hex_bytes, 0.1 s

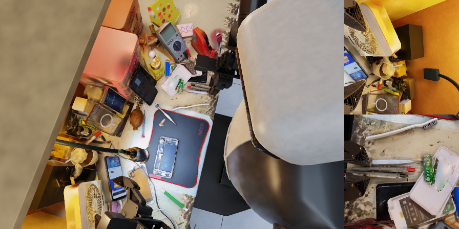R 166 870 331, -18 98 2, 15 0 99, 22. L -193 641 -79, -73 60 31, 40 1 92, 92. Camera 884, 0 97 24, 100 0 0

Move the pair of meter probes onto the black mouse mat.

7F081B7C9800800800DD0800800800800800800000
